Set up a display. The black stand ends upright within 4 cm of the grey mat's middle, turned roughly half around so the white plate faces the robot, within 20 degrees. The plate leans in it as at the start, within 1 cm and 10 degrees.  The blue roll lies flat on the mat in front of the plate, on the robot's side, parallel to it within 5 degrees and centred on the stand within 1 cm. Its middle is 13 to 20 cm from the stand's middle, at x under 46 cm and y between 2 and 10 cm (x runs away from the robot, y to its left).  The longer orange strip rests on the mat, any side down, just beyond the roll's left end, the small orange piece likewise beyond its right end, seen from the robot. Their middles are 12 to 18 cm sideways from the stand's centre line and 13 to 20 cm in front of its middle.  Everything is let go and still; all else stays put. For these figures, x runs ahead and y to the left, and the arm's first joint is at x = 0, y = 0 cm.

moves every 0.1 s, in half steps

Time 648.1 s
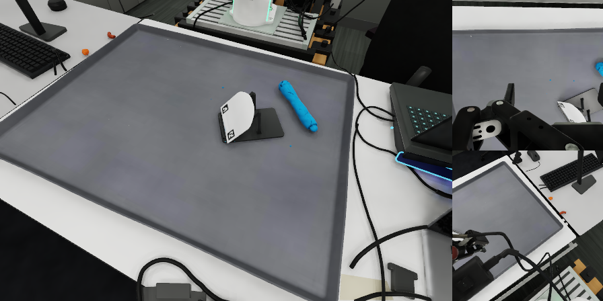C556 R515513413486599504590515459088e550455526

R501518482502484498500
R502534464503470496500
R505552446505456495500
R505562436507448495500
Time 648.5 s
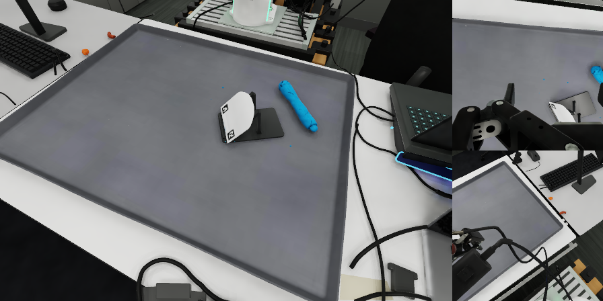C556 R516518408486599504595514472088e548453524

R504566432507444493500
R500564431507442493500
R498562431505442495500
R498562431505440495500
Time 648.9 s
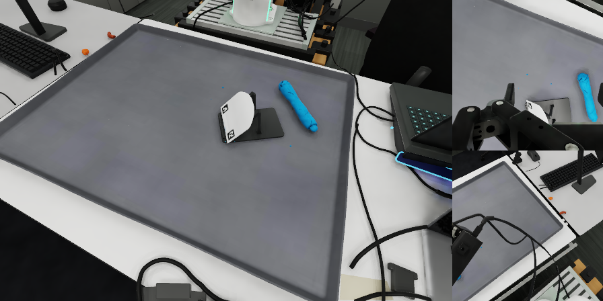C556 R517528399489599504599511499088e542448515

R498562431505440495500
R500562429505440495500
R498562429505440497500
R498560427505440497500
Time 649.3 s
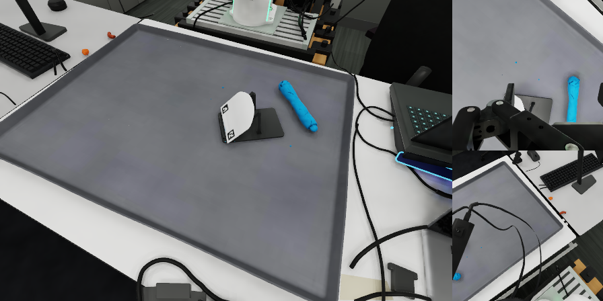C556 R518537390491600503596508528088e537444505

R499558425505440497500
R499556423503442496500
R500556421503442496500
R500558421503440496500
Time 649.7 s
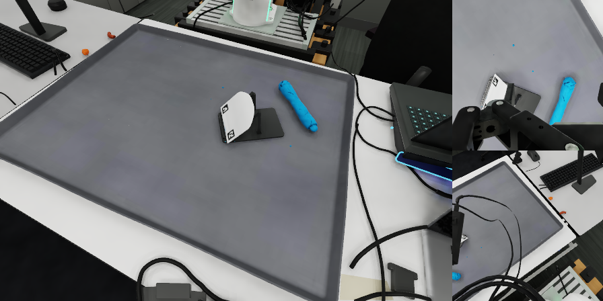C556 R519547381493600502584505554088e533442493

R498558418503440496500
R498558418503440496500
R498558416503440496500
R498558416503440496500
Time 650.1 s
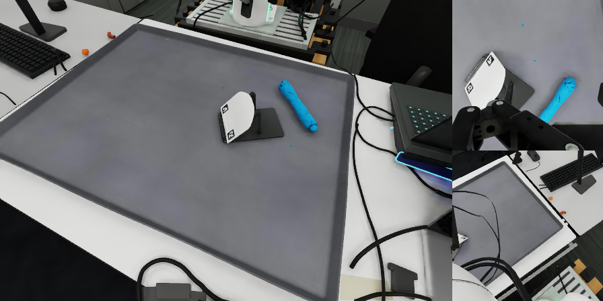C556 R520556372495600502565502576088e530441480

R498560416501440496500
R498560416501440496500
R498560416500440498500
R499560415498442498500
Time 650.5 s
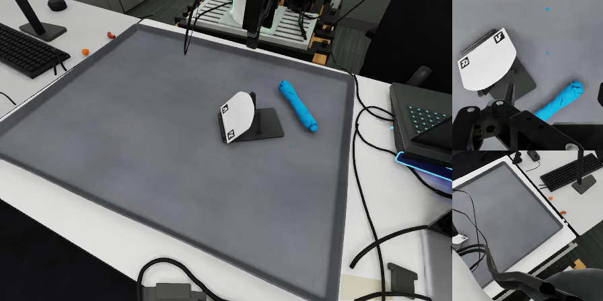C556 R520565363497600502540499591088e527443467

R499560415498442498500
R498560416498442498500
R497542435498456498500
R498538439498460498500
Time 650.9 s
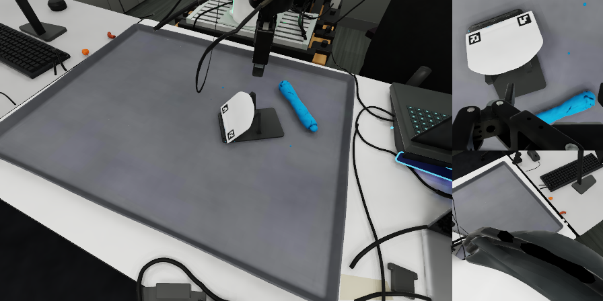C556 R521574354498600502516498599088e526447456

R498532443498464498500
R497530445496466497500
R498524451496472499500
R499520457496476499500
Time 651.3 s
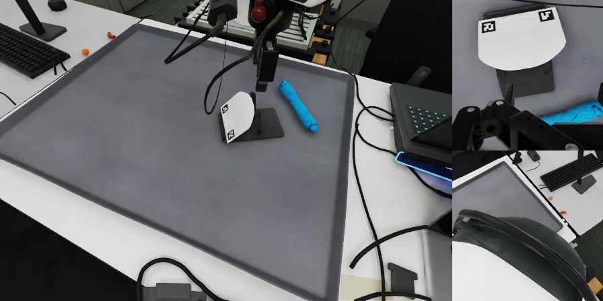C556 R521579349499600502501498600088e525450449

R499516461496478499500
R498514463496480499500
R498512465496482499500
R498512467496482499500
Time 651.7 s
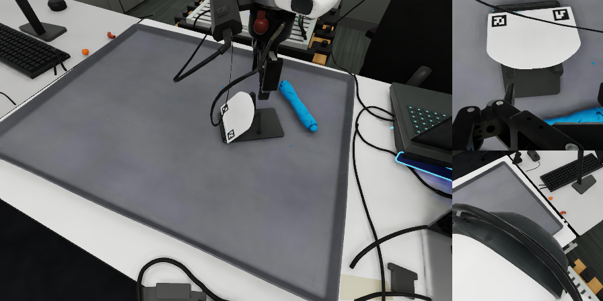C556 R522581346500600501493499600088e524452446

R498512467498484500500
R495510469498484500500
R495506473496488499500
R494502479496492499500
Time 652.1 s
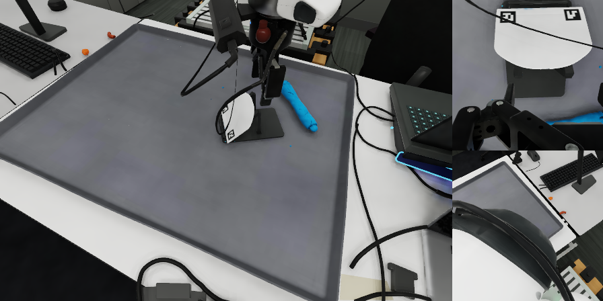C556 R522583344500600501488499599088e524453443

R493498483496494501500
R493496484498494502500
R495496485
R495496485
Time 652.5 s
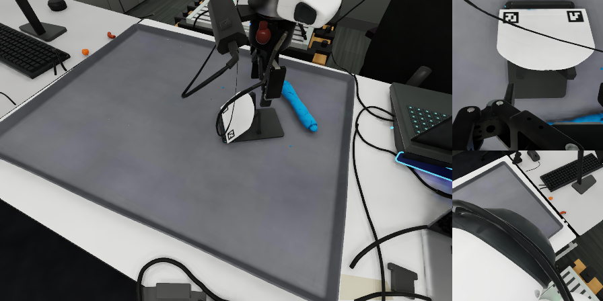C556 R522583343500600501486499599088e524453443

R494498487
R495500491
R497500495
hold
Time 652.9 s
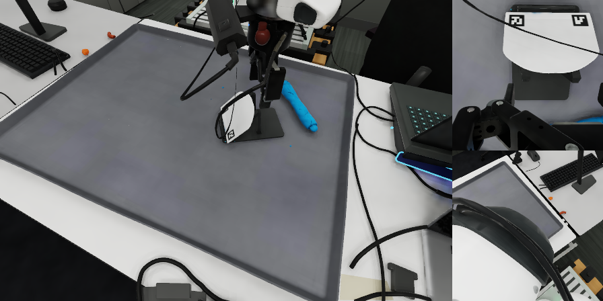C556 R521583342500600500485500599088e523454442

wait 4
R502522498
R505546495
R505562495
R505568495
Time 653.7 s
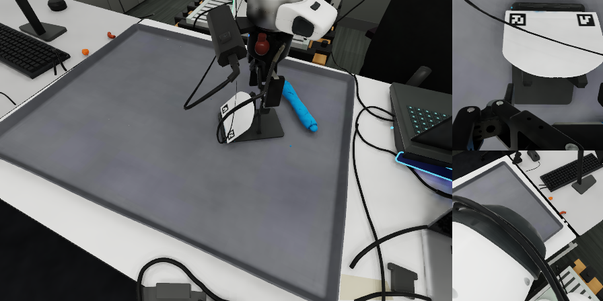C556 R521588342500600501484499599088e523456440

R503550496
R501538496
R501528494
R499518494
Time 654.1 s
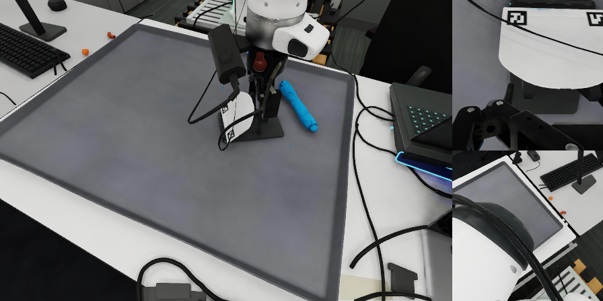C556 R522595342500600501483499599088e522458436

R499510496
R499506496
R498502498
hold
hold
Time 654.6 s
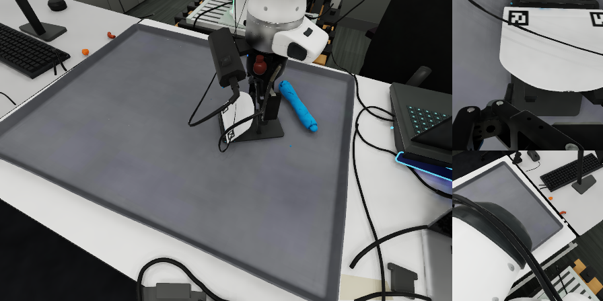C556 R522596341500600501483499599088e522459435

R498502498498504500460
R498504500498504500460
R500504502500502500460
R500502502500502500460
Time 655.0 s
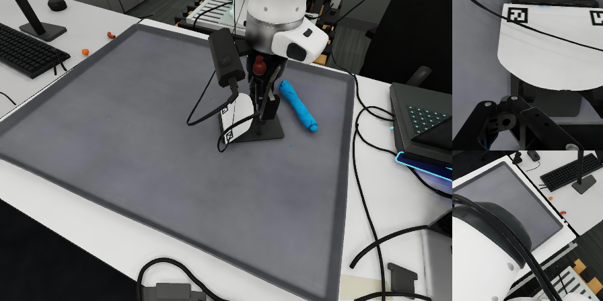C556 R522596341500600500484500599069e522459435

R499502504500500500460
R499502504500500500460
R499502504500500500460
hold
R499482504
R499462504
R499462504
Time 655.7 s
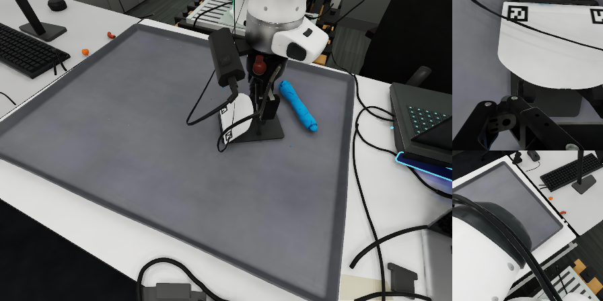C556 R522595340500600500485500599069e522459435

R499462504
R501468506
R500474510
R502478511
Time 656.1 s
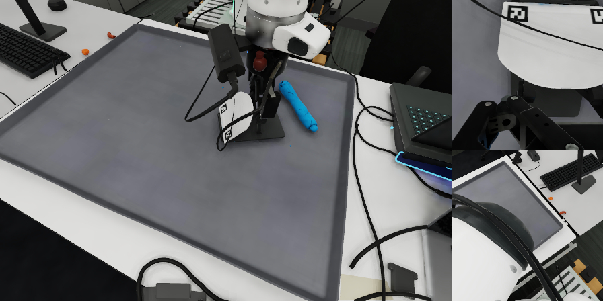C556 R521594340500600499485501599069e522458436

R502478513
R502480511
R503484509
R503492507
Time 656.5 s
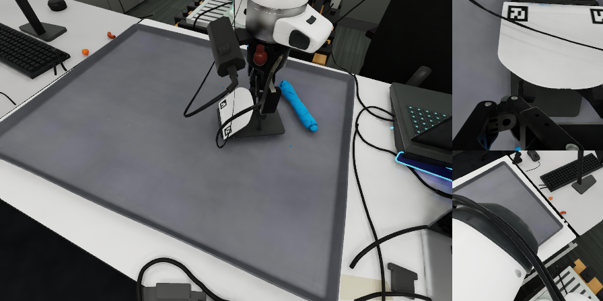C556 R521591341499600500485500599069e522457438

R503498505
R504502503
R504504499
R504502499
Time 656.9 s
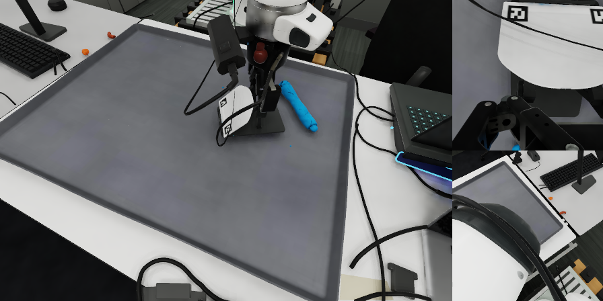C556 R521591341499600500485500599069e522457438

R503502496
R503502496
R501502496
R501502496
R501502496
R499502496
R488502498500514500490
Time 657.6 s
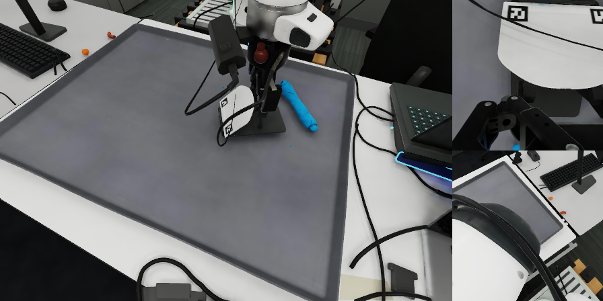C556 R522591341500600500485500599069e522457438

R478502498500528500490
R467502500500544500490
R459502501500552502490
R457500501500556502490
